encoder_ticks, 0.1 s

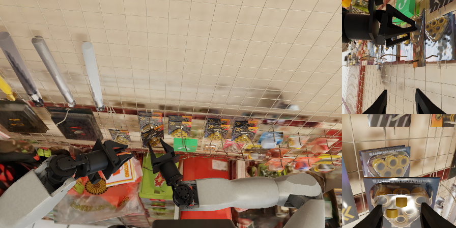R joints -61 -35 83 133 115 8 67, 478 103 497, 89 46 -1, -46 89 1, 42. L joints -29 87 53 -139 -79 -49 -10, 395 181 627, 47 -70 -54, 83 56 0, 33. Camera 79 53 1434, 49 -1 -87, 0 -100 1
1357,1650,2994,3556,3353,2142,2814,42,1716,3040,2646,464,1147,1494,1936,33

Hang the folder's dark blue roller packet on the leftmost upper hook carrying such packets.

1366,1695,2995,3527,3366,2146,2882,15,1728,3017,2660,452,1155,1470,1930,35
